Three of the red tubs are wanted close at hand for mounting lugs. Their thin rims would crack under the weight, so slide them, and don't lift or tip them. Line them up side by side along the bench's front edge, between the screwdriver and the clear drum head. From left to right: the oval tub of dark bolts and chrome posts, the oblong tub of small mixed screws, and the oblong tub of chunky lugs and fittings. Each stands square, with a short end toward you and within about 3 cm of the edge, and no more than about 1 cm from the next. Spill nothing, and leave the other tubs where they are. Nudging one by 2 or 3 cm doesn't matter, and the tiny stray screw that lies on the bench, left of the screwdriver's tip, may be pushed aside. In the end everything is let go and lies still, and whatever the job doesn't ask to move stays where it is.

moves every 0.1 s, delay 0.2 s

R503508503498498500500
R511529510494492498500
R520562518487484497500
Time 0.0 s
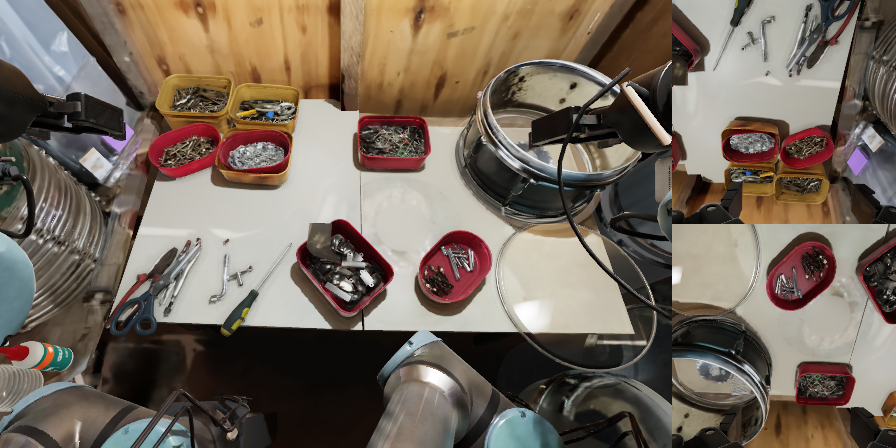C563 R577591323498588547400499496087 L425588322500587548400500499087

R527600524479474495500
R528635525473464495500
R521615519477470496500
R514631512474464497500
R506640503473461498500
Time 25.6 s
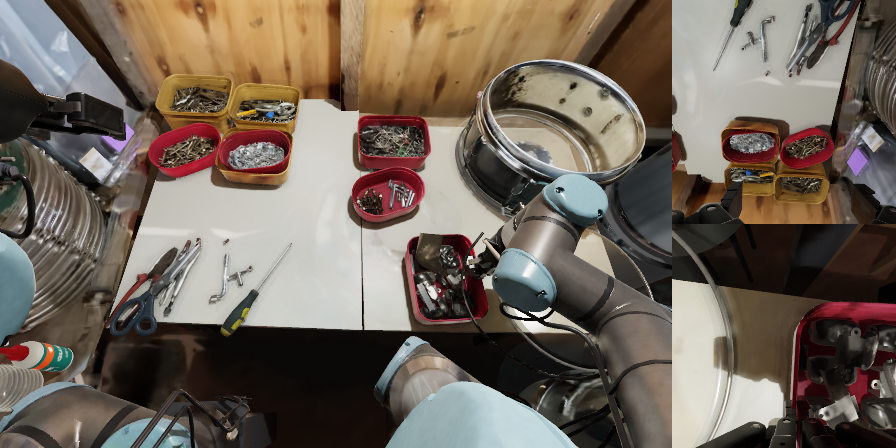C563 R579680306494600499401494491003 L425588322500587548400500499087

R505500498
R505500498500502500497
R505500498
R504500499
R504500499
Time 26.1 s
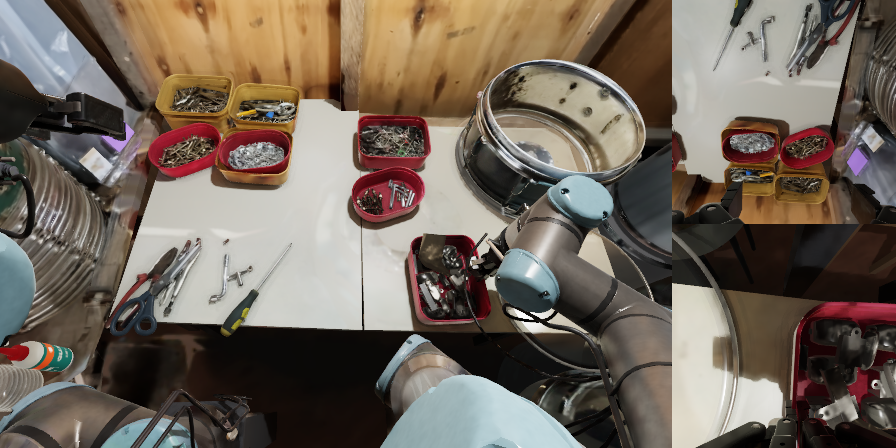C563 R581680305494600499400494492003 L425588322500587548400500499087

R504500499500502500497
R504500499
R504500499
R504500498
R504500499
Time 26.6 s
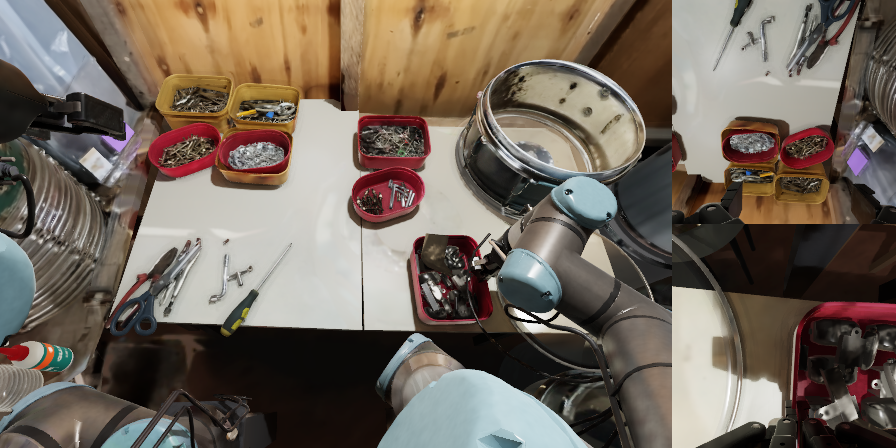C563 R582680305494600499400494494003 L425588322500587548400500499087

R503500499
R502500499
hold
hold
hold
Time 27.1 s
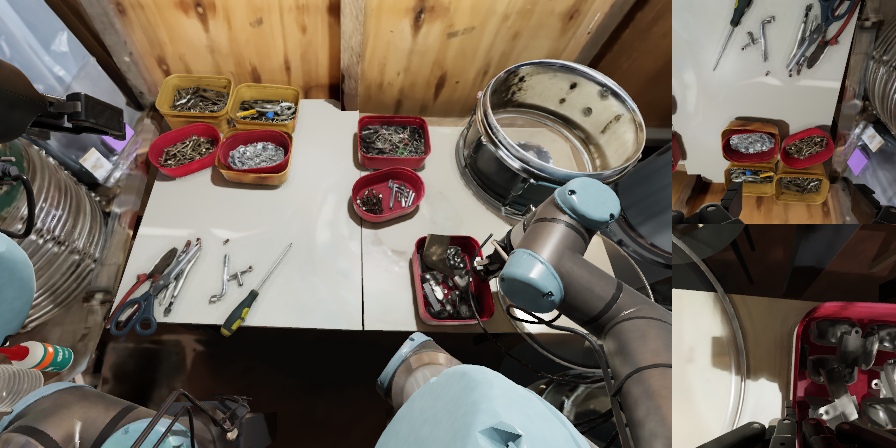C563 R583680305494600500400494495003 L425588322500587548400500499087

R500500498500503500497
R500500497500505500497
R500500497500505500527
R500500498500504500527
R500500499500503500527
R500500499500502500527
R500500500500501500513
hold
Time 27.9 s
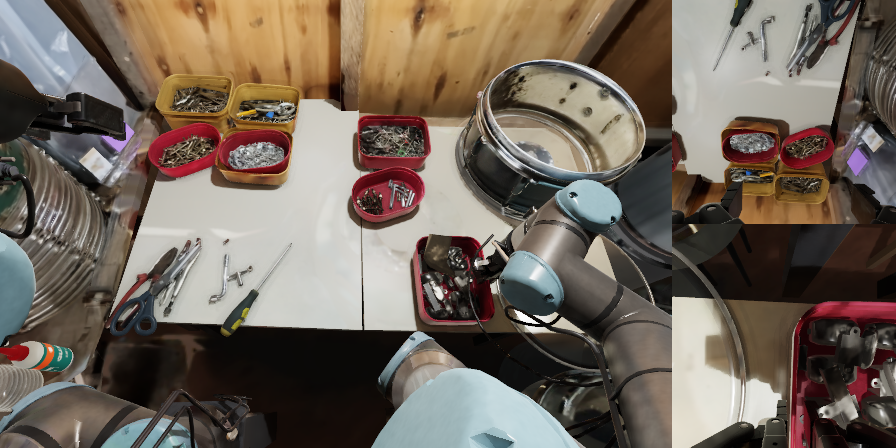C563 R583680304494600500400494499031 L425588322500587548400500499087

hold
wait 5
R500485500
R500470500
R496458505
R491451509
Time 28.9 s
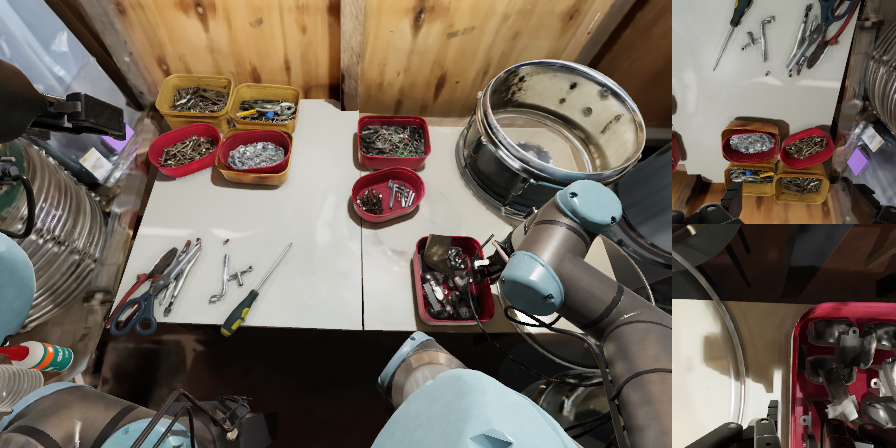C563 R583680304494600500400494499030 L425588322500587548400500499087

R487448513
R484448515
R487460512
R490472509
R494484505
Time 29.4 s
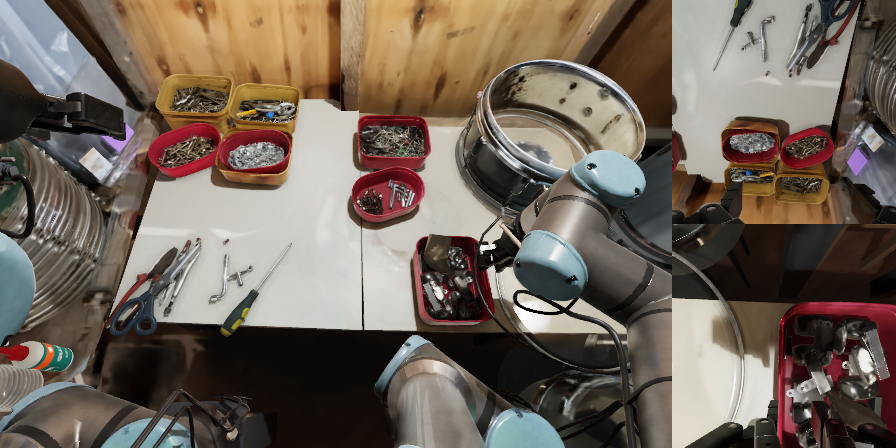C563 R580664307494600500400494499030 L425588322500587548400500499087

R497491503
R499496501
R500497501
R500499500
hold
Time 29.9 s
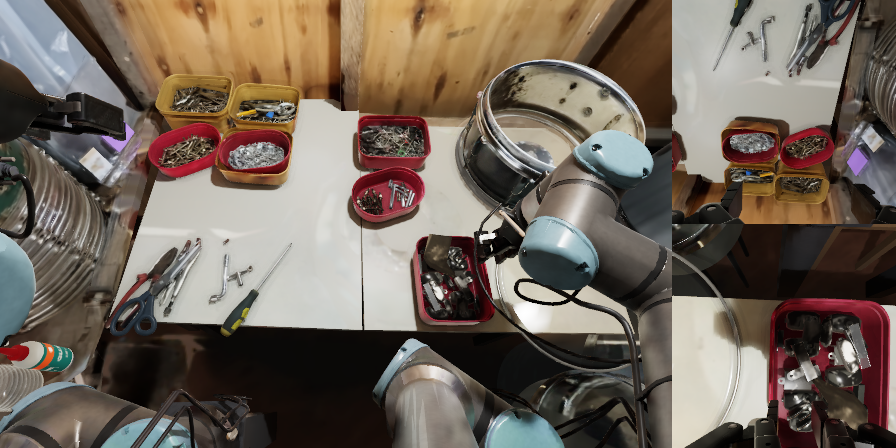C563 R579661308494600500400494499030 L425588322500587548400500499087

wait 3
R500501501
R499501502500502500500
R497501505500505500500
R495501509500508500500
R493500513500512500500
R491499518500515499500
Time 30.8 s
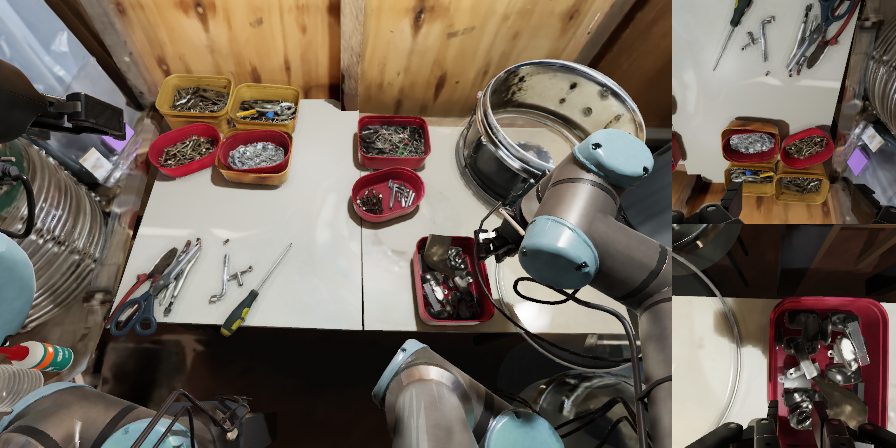C563 R578660309494600500400494501030 L425588322500587548400500499087

R489499522500518499500
R486500525500521499500
R484501528500524499500
R481502530500526499500
R478502532500528499500
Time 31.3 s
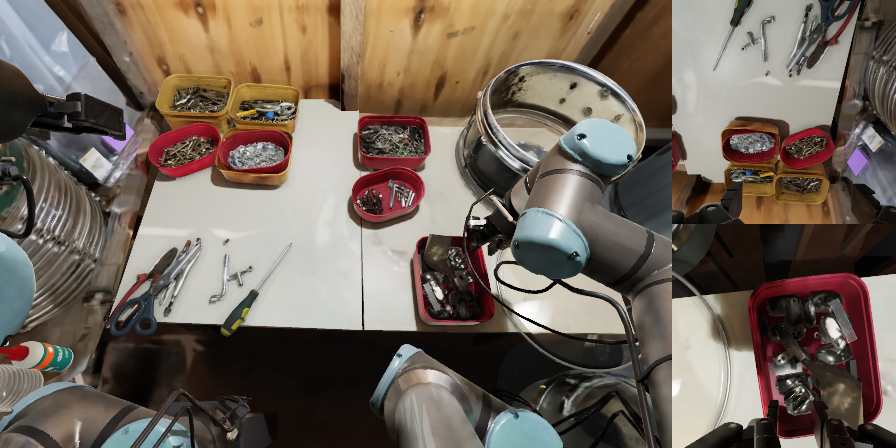C563 R575661314495600501402494517030 L425588322500587548400500499087

R475503534500529499500
R473504535500530499500
R470505536501531499500
R467506536501532500500
R465506536501532500500
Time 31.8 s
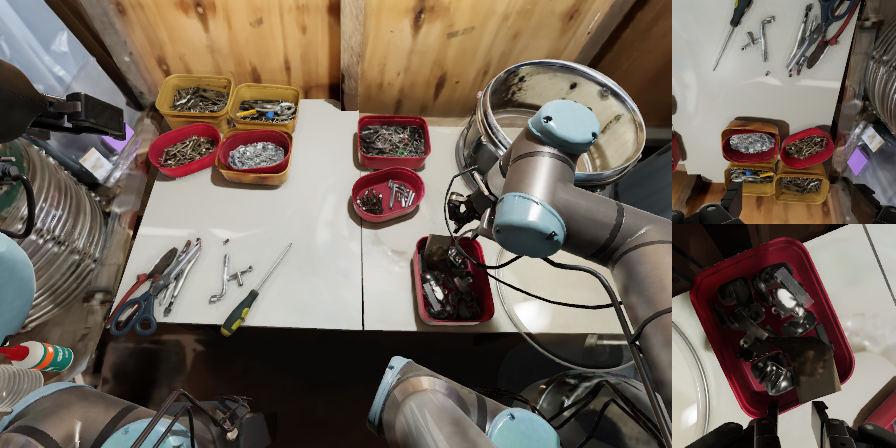C563 R569661324496600502411495545030 L425588322500587548400500499087

R463507534501532501500
R462507533501531501500
R461508531502530501500
R461508529502529501500
R462509527502527501500
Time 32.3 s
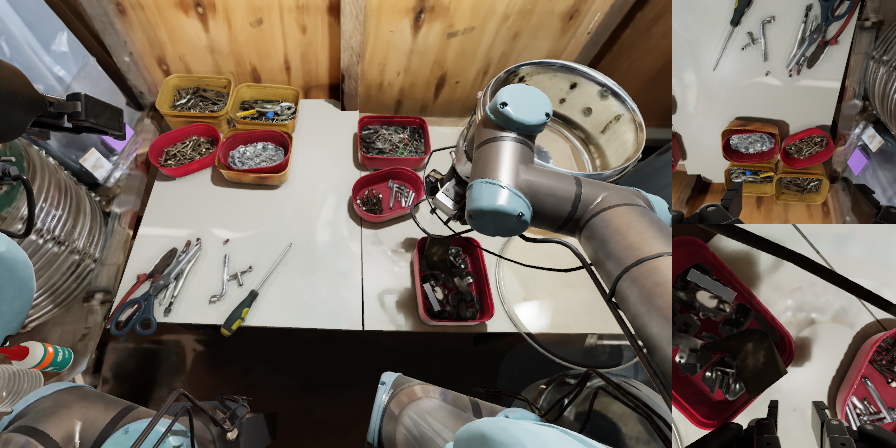C563 R558663334497600505431494572030 L425588322500587548400500499087

R464509524501525501500
R466508521501523501500
R469507518501520501500
R473506515501517501500
R478505512501514501500
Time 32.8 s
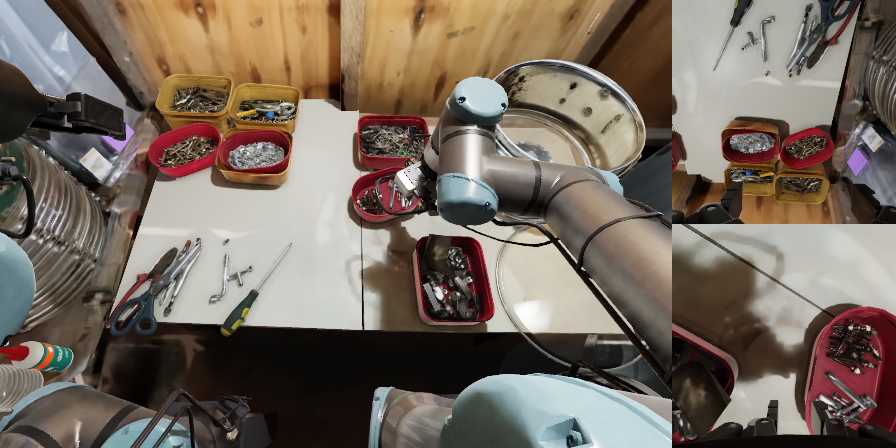C563 R547666342497600507453492588030 L425588322500587548400500499087

R485504509500510501500
R490502506500506501500
R495501503500503500500
R497501502
hold
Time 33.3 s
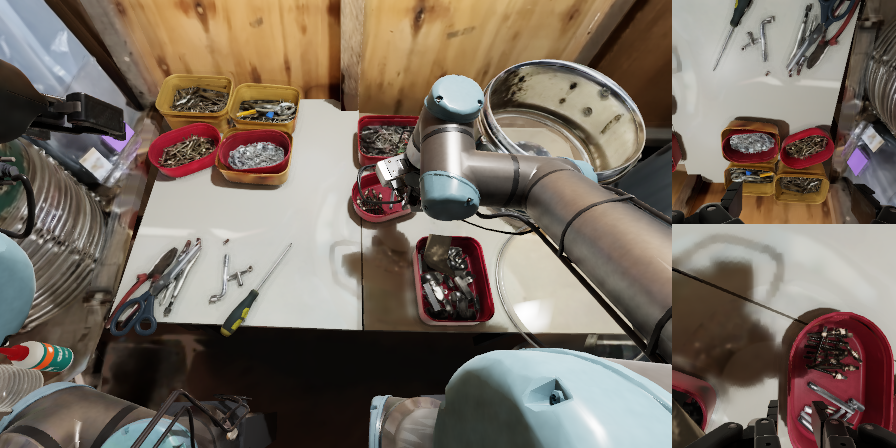C563 R541668345497600508466492594030 L425588322500587548400500499087

hold
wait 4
R501504500
R501509499
R501514499
R501518498
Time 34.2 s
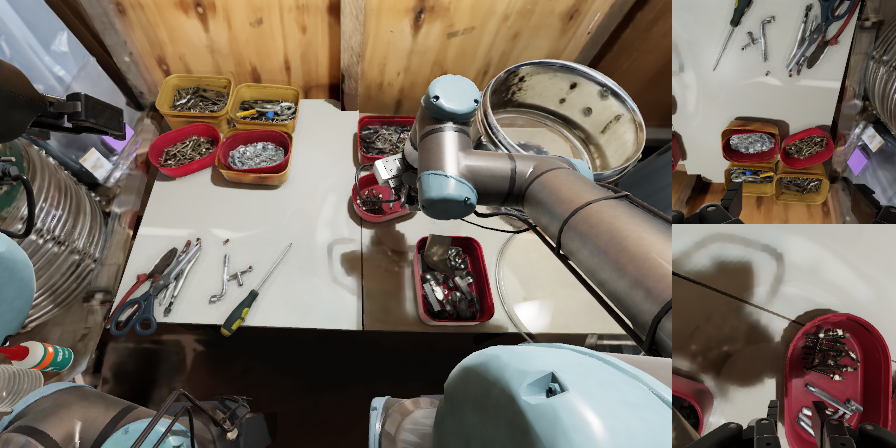C563 R541668346497600508466491594030 L425588322500587548400500499087

R501515498
R501516498
R501515498
R501514498
R501514498
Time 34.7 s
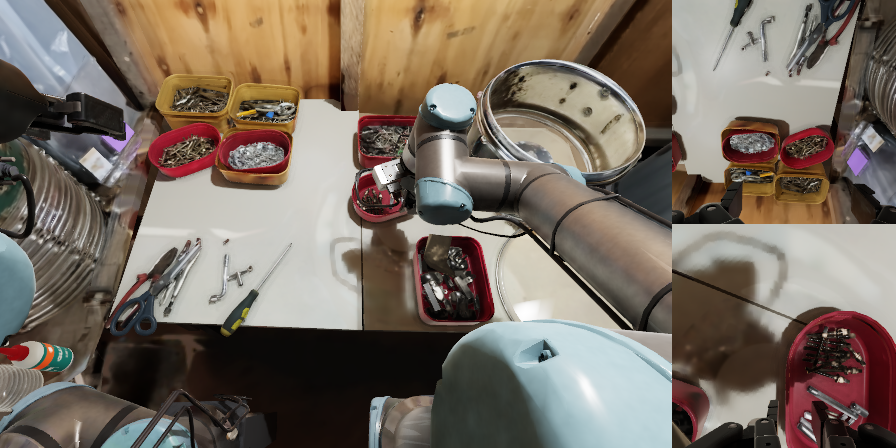C563 R541672346497600508466491594030 L425588322500587548400500499087

R501513498
R501513499
R500511499
R500511499
R500510499
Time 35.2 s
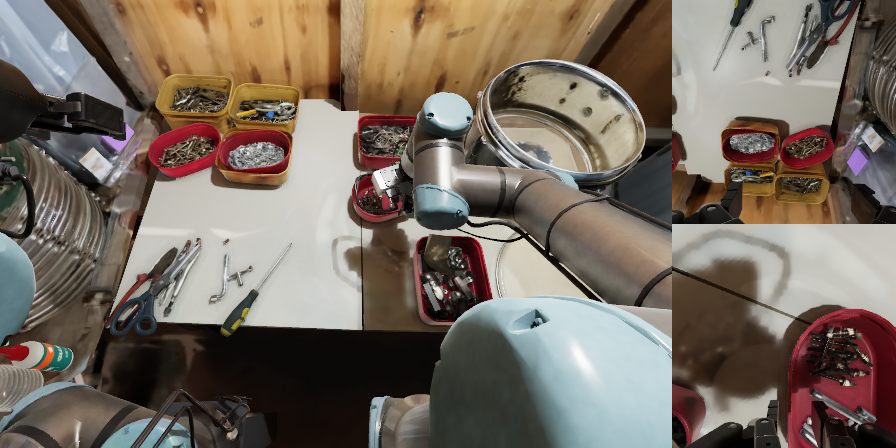C563 R541676346497600508466491594030 L425588322500587548400500499087

R500509499
R500509499
R500508499
R500508499
R500507499
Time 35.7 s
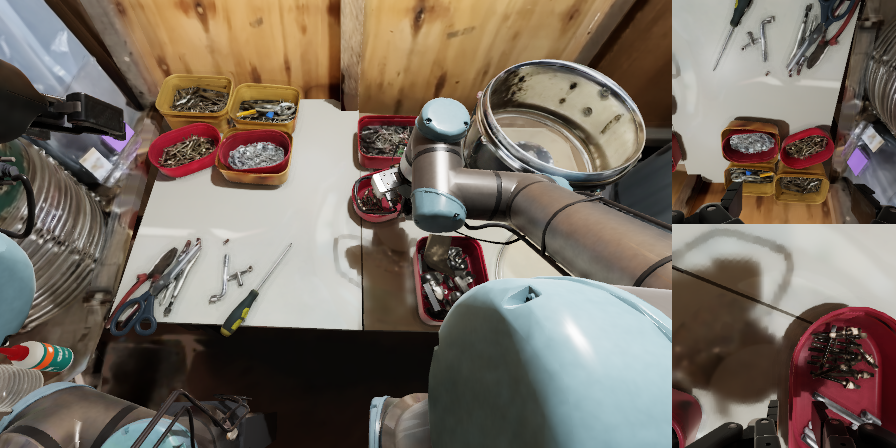C563 R541678346497600508466491594030 L425588322500587548400500499087

R500506499500501501491
R500506499500501501491
R500505499500501501491
R500505499
R500505499
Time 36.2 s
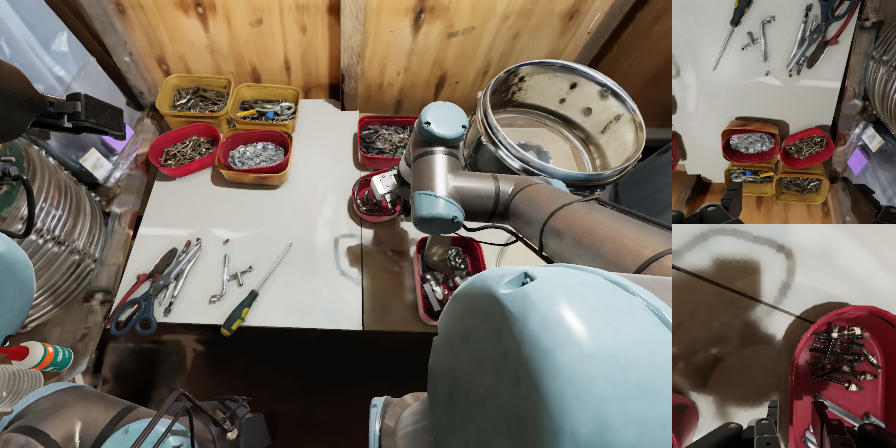C563 R541680346497600509467491594026 L425588322500587548400500499087

R500505499
R500505499500500500490
R500505498500500500490
R500505498500500500490
R500505498
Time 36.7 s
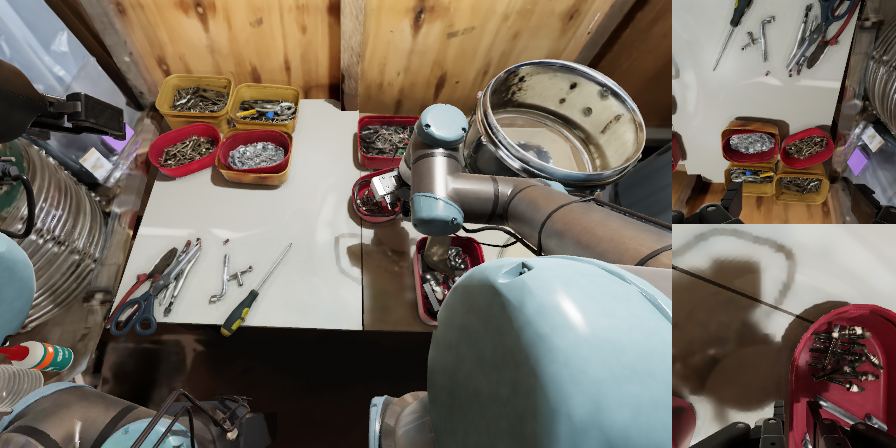C563 R541681346497600509467491594021 L425588322500587548400500499087

R500504499
R500504499499500500489
R500504499499500500489
R500503499499500500489
R500502499
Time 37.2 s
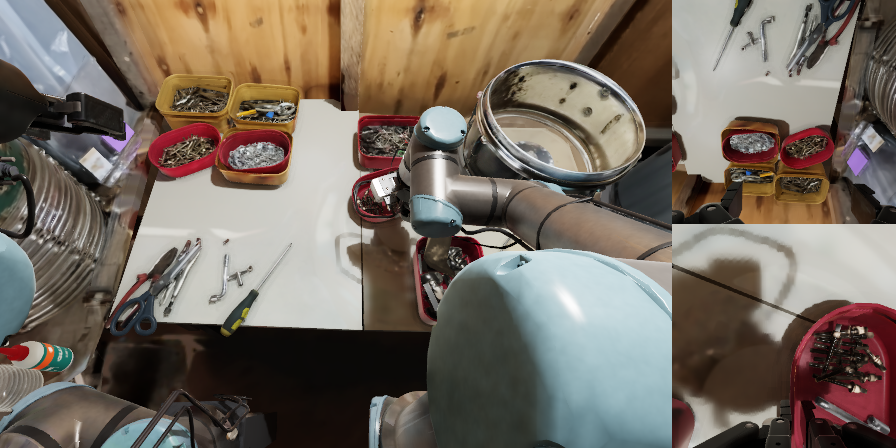C563 R541682346497600509467491594011 L425588322500587548400500499087

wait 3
R498501497500498500498
R496501494500496500498
R493501490500492500498
R490501485500489500498
R487501482500487500498
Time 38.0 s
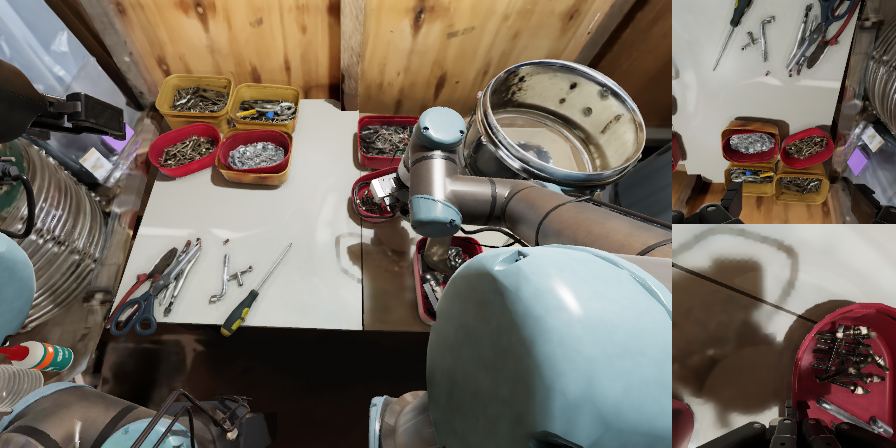C563 R541683346497600508466491594003 L425588322500587548400500499087

R486501480500485500497
R485501479500484500498
R485501478500484501498
R484501478499484501498
R484501478499484501498
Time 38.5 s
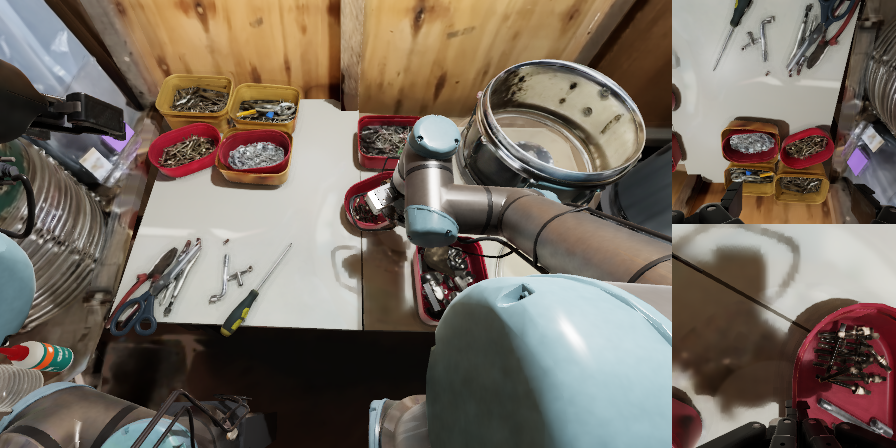C563 R537683341496600508452491587003 L425588322500587548400500499087

R484501478499484500498
R485501478499483500498
R485501478500483500498
R485501478500483500498
R484501478500483500498
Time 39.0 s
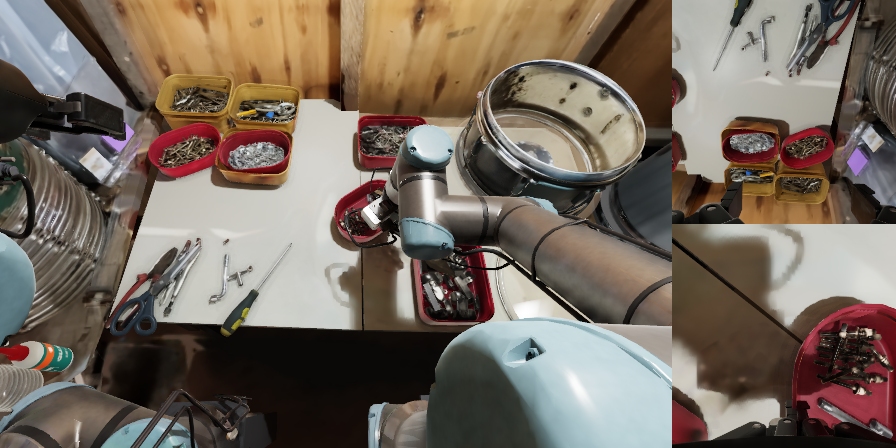C563 R533683336495600507439491579003 L425588322500587548400500499087

R484500478500484500498
R484500478499484500498
R484501478499484500498
R485501479499484501497
R485501479500483501497
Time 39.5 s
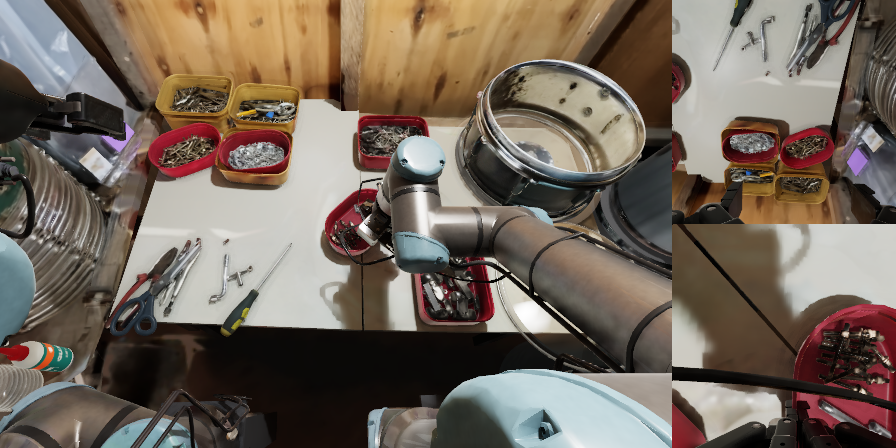C563 R528683330494600506426491567003 L425588322500587548400500499087

R485501479500483501498
R485501479500483500497
R484501478500484500497
R484501478500484500497
R484500478499484500497
